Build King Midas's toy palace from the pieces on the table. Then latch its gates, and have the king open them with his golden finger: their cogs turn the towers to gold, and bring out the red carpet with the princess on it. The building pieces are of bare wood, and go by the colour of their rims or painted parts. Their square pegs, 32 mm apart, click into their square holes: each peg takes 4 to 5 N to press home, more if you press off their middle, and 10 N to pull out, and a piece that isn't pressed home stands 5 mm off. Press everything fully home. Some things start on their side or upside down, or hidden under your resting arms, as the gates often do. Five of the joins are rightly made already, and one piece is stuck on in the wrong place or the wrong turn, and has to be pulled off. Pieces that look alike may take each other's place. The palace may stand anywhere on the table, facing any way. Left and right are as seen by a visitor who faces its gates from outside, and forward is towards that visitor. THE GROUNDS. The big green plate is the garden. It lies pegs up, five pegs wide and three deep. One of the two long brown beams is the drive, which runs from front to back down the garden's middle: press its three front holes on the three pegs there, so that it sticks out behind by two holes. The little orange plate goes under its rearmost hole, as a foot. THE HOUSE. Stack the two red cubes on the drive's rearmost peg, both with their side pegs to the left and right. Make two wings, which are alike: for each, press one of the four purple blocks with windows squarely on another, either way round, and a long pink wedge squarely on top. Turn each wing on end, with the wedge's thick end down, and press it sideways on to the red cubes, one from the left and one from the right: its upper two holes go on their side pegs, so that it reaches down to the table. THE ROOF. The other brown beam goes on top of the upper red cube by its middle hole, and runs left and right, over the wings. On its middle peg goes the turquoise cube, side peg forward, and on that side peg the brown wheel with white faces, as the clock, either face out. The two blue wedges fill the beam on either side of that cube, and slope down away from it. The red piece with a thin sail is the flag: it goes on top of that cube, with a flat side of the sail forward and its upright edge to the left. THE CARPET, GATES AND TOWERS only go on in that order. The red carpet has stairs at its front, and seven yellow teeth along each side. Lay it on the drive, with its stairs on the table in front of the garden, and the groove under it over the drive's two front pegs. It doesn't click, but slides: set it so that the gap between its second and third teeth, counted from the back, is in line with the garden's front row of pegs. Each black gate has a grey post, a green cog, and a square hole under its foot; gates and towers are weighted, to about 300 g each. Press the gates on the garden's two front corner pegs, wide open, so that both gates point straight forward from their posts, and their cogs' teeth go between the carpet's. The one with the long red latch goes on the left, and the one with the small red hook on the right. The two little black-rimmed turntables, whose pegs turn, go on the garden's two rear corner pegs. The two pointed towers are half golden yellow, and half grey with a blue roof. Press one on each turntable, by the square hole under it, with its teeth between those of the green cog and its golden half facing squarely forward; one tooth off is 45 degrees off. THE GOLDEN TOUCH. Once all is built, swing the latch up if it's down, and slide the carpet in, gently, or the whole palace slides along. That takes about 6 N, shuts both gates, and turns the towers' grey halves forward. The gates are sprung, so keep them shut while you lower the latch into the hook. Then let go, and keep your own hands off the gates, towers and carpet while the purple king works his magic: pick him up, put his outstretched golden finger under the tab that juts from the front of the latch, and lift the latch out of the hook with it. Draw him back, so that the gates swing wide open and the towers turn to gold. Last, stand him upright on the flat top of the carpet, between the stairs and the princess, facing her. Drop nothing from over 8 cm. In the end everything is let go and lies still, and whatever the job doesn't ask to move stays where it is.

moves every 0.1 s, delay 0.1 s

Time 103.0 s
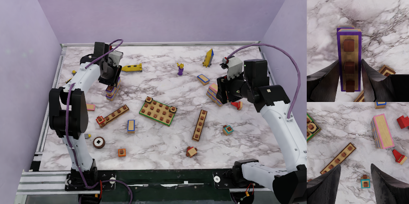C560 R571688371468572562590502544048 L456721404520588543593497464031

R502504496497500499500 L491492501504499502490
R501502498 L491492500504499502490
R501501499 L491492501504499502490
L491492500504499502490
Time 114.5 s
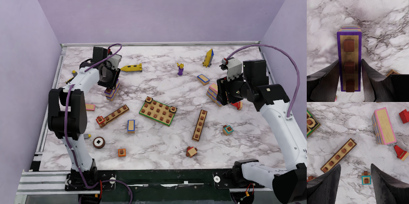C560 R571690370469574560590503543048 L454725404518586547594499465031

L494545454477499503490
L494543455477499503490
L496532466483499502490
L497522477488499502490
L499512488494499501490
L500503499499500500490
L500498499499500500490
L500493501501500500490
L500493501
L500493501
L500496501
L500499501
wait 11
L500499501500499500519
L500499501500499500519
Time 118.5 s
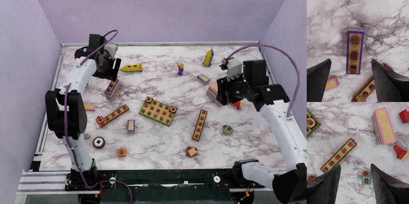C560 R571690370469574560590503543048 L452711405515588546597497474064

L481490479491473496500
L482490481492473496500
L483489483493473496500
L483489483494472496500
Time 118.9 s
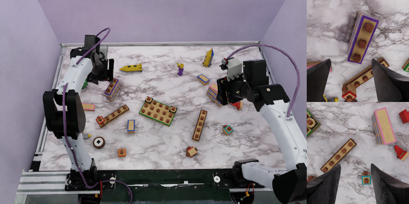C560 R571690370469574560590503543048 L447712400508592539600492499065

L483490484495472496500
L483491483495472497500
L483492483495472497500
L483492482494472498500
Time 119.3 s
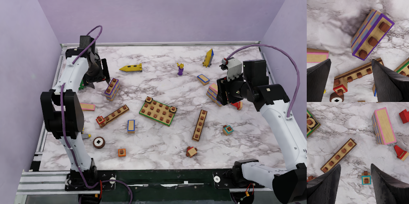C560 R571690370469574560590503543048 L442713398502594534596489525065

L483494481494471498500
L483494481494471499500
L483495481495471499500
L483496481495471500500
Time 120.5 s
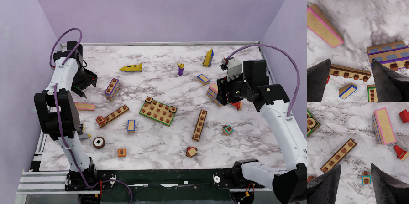C560 R571690370469574560590503543048 L428716390485598516549493587065

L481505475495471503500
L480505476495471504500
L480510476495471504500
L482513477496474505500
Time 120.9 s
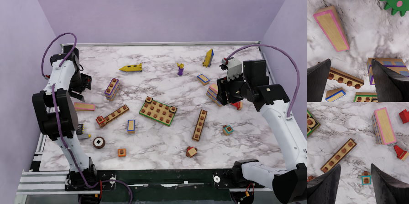C560 R571690370469574560590503543048 L423719387480598509524496597065

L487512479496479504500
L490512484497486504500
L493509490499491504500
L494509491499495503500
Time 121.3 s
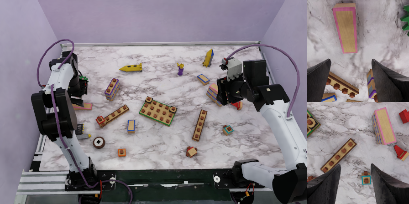C560 R571690370469574560590503543048 L421724383478597502506500600065

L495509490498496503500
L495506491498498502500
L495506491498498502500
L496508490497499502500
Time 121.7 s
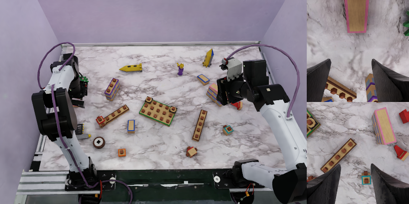C560 R571690370469574560590503543048 L420727383477597502503499600065

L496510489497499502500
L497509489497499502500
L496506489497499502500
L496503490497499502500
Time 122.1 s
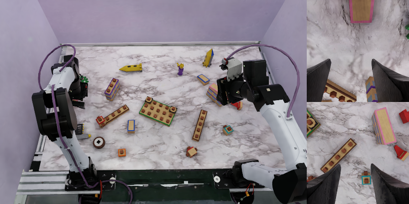C560 R571690370469574560590503543048 L420729382477597502503498600065

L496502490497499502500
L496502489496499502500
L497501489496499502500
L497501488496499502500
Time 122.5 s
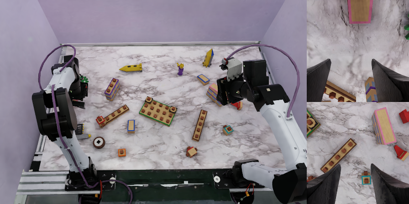C560 R571690370469574560590503543048 L420729383477597503503498600065

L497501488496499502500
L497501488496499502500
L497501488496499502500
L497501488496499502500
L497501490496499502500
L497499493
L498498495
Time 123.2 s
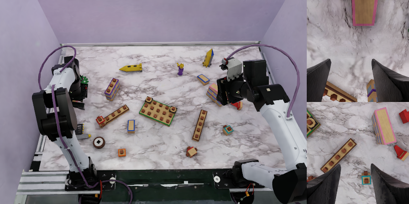C560 R571690370469574560590503543048 L419730382475597501502499600065

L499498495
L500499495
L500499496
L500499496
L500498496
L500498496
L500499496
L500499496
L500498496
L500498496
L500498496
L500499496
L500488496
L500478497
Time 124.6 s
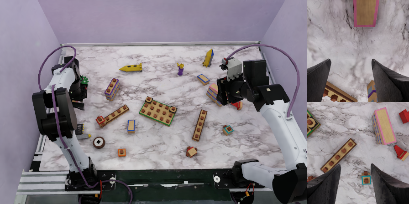C560 R571690370469574560590503543048 L419730381475597501502500600065

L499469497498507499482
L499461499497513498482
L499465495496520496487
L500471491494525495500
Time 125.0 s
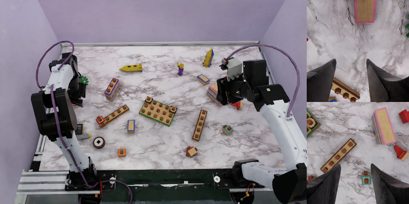C560 R571690370469574560590503543048 L418724381475597500507502600048

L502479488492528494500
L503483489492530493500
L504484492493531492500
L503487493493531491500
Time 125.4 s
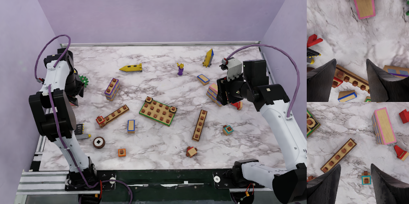C560 R571690370469574560590503543048 L417718379477597498529508595048

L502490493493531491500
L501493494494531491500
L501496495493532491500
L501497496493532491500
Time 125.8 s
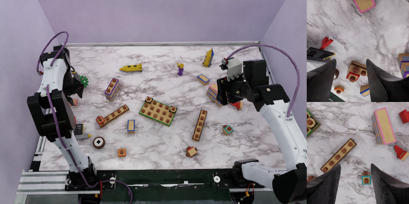C560 R571690370469574560590503543048 L416715376481598499553512584048

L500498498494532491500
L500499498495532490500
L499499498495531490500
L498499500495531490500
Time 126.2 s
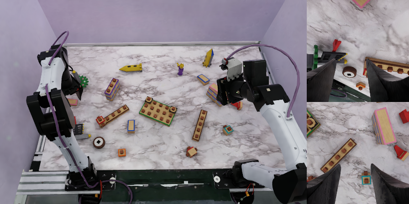C560 R571690370469574560590503543048 L415714374485599498574513566048

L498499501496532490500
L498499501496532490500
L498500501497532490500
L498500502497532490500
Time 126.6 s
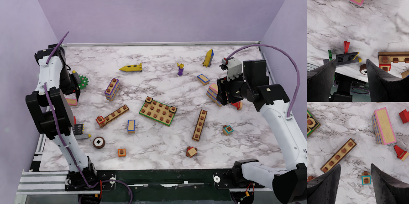C560 R571690370469574560590503543048 L412713374489599497589512544048

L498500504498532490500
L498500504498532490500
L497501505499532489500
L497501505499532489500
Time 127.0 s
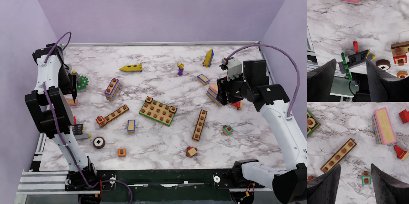C560 R571690370469574560590503543048 L410712373493600497598508518048

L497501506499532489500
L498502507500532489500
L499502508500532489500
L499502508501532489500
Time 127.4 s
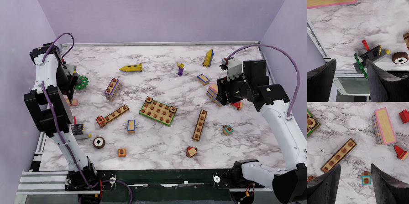C560 R571690370469574560590503543048 L407712374497600496600503491048

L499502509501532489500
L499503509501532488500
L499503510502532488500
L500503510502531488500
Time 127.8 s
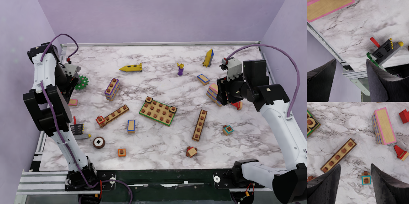C560 R571690370469574560590503543048 L405712375501600497593498464048

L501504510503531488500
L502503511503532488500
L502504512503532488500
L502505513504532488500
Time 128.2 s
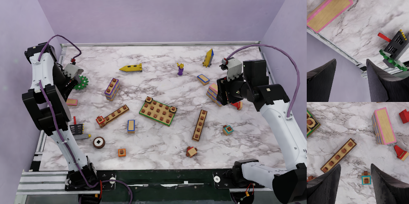C560 R571690370469574560590503543048 L402712376505600497580494441048

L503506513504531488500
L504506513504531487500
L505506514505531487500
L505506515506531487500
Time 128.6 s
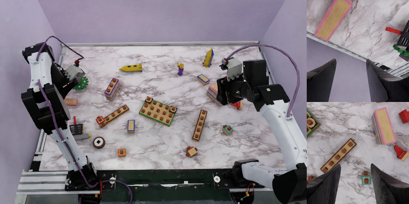C560 R571690370469574560590503543048 L400712379509600497561492422048

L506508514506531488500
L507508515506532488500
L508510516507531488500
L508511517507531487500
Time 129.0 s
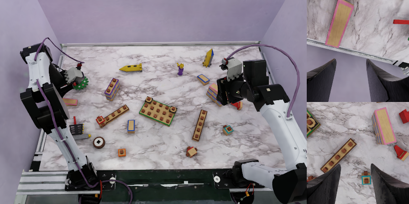C560 R571690370469574560590503543048 L399714381514599498538493408048

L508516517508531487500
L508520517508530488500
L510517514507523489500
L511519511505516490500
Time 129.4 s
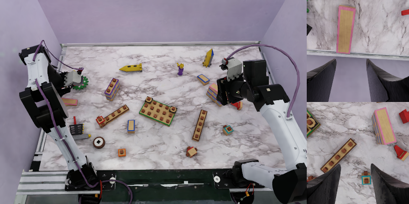C560 R571690370469574560590503543048 L398717384518598498512496401048

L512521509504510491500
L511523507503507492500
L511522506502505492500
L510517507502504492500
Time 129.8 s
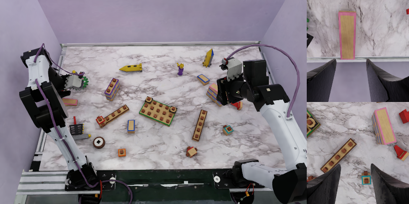C560 R571690370469574560590503543048 L398721385520598498503497400048

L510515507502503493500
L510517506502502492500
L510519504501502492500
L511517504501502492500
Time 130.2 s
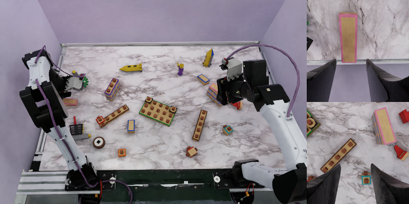C560 R571690370469574560590503543048 L398723385520598499502498400048

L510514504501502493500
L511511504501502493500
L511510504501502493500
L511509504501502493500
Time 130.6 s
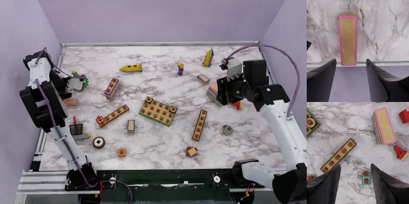C560 R571690370469574560590503543048 L398725385520598499501498400048

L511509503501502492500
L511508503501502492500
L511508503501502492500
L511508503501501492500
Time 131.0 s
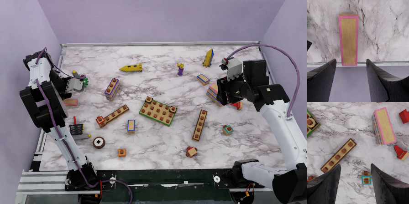C560 R571690370469574560590503543048 L398725386520598499501499400048

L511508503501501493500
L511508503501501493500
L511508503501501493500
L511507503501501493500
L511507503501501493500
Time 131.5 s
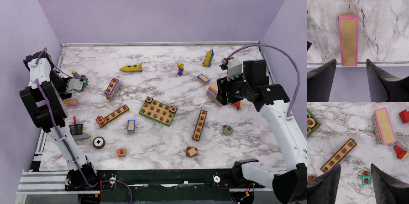C560 R571690370469574560590503543048 L398725386520598499501499400048

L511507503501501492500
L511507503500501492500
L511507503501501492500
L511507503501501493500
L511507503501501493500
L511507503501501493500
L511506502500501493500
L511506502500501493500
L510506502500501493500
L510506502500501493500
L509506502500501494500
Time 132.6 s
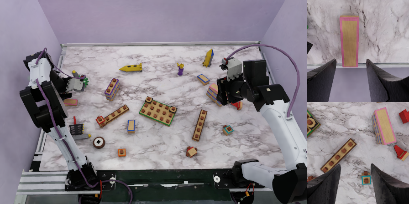C560 R571690370469574560590503543048 L398725386521598500501499400048

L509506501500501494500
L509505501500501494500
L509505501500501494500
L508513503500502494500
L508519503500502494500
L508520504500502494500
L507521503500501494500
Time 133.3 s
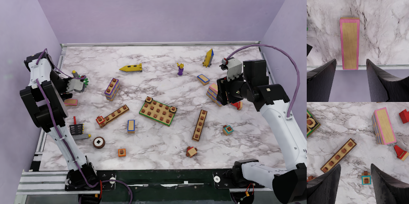C560 R571690370469574560590503543048 L399727386522598499501499400048

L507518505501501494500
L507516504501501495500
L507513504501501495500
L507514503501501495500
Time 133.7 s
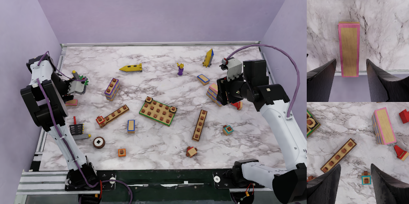C560 R571690370469574560590503543048 L399731386522598499501498400048

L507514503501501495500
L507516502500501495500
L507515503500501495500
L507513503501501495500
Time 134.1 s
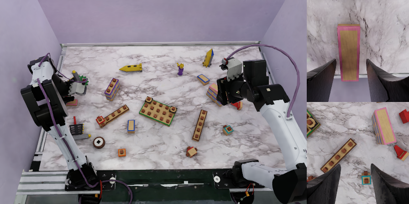C560 R571690370469574560590503543048 L399733386522598499501499400048

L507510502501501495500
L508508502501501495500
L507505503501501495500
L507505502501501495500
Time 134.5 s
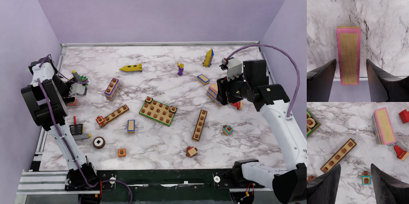C560 R571690370469574560590503543048 L399735386522598499501499400048

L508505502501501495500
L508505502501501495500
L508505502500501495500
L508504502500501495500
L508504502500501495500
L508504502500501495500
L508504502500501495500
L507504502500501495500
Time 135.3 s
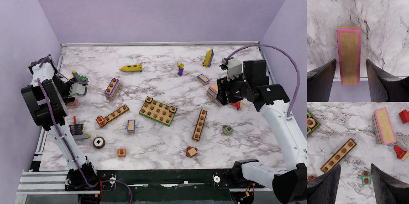C560 R571690370469574560590503543048 L399735386522598499501499400048

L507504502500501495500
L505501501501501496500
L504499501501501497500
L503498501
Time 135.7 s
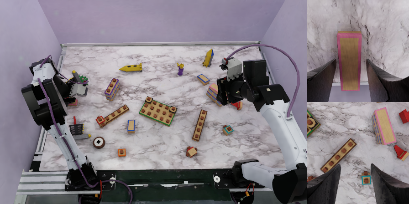C560 R571690370469574560590503543048 L400737386525597499500498400048

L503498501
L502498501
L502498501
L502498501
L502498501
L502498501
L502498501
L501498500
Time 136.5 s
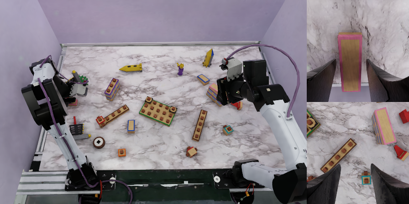C560 R571690370469574560590503543048 L400736387526597499500499400048

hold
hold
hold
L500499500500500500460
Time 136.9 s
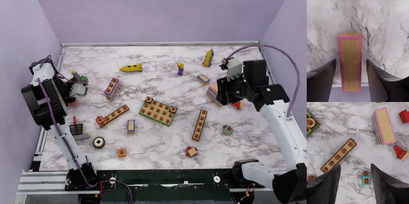C560 R571690370469574560590503543048 L401736387527596499500499400048

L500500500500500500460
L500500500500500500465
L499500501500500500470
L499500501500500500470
